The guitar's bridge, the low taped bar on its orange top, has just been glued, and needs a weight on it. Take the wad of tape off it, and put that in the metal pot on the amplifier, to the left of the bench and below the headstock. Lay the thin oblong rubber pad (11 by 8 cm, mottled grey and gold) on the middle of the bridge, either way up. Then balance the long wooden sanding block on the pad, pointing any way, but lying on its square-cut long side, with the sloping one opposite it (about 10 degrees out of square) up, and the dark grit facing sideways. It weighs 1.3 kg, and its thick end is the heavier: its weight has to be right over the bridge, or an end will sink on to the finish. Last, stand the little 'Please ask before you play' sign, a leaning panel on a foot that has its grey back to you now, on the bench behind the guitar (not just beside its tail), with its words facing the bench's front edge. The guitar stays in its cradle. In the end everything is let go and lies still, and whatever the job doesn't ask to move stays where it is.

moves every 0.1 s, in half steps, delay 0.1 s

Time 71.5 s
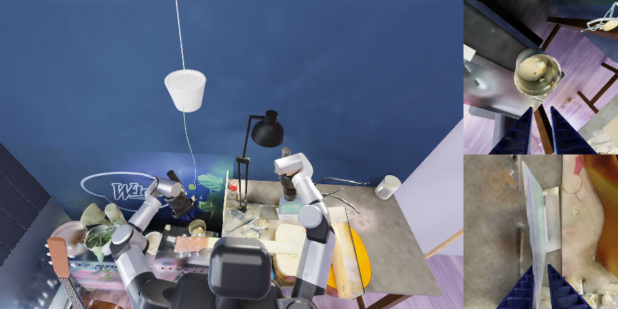C548 R579752407523597503496504400021e576680342 L456784400526596500582478553024e411718343

R503512514504500500515
R501514514504500500520
R501514510504500500514
R501512510504500500516
R503510508502500500510
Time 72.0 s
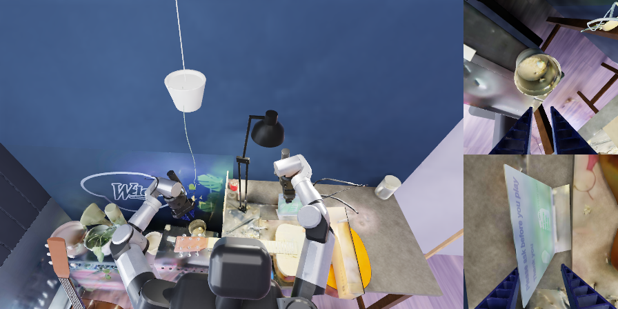C548 R579755411523597507496508400052e576681342 L456784400526596500582478553024e411718343

R504486502502500500505
R502462496
R513446485500500506500
R518444475501500512500
R524456470501502514500
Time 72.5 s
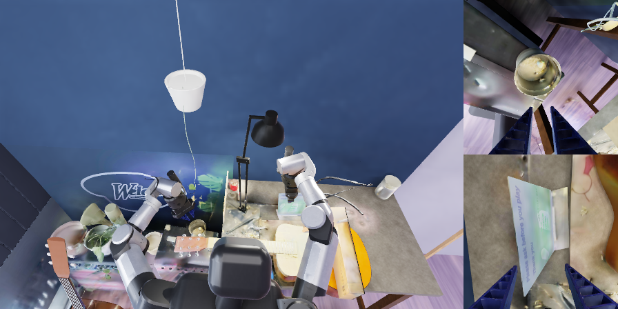C548 R581748409520598508495509401059e579678341 L456784400526596500582478553024e411718343

R518470471501500514500
R511486483499498508500
R502496496
R496500500
hold
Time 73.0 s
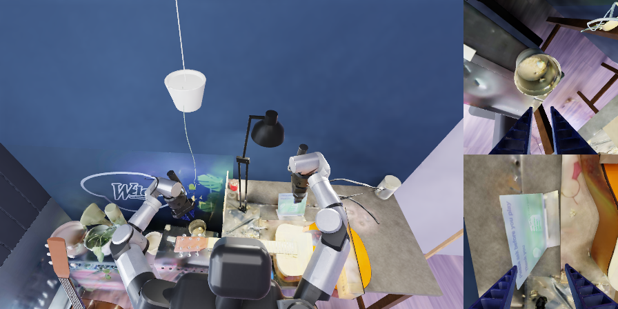C548 R585743405513599508495509401059e586674336 L456784400526596500582478553024e411718343

hold
hold
hold
hold
hold
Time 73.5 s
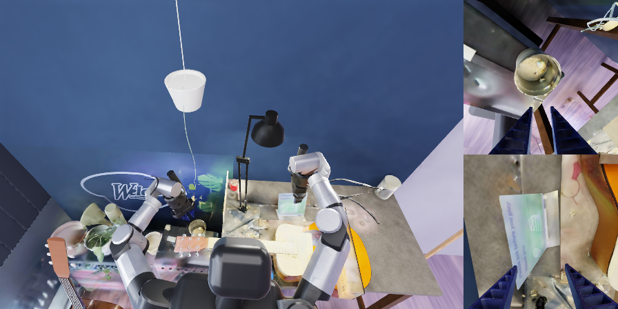C548 R585743405513599508495509401059e586674336 L456784400526596500582478553024e411718343

hold
hold
hold
hold
hold
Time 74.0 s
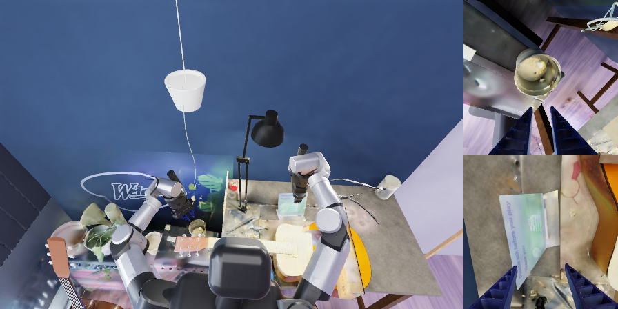C548 R585743405513599508495509401059e586675336 L456784400526596500582478553024e411718343

hold
hold
hold
hold
hold
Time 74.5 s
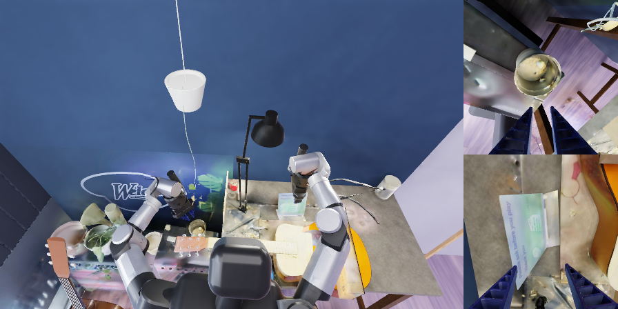C548 R585743405512599508495509401059e586675336 L456784400526596500582478553024e411718343

done
